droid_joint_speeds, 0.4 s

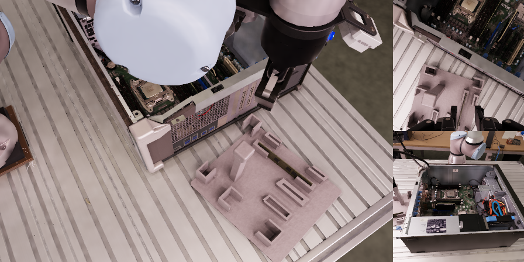R joints 45 -80 97 -108 -90 15, 490 -298 215, 0 0 -100, 86 51 0, 28. Camera 251 -465 617, 24 38 -89, 86 -52 1

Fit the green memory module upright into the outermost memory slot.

[-0.05, 0.22, -0.04, -0.18, 0.00, 0.21, 0.68]
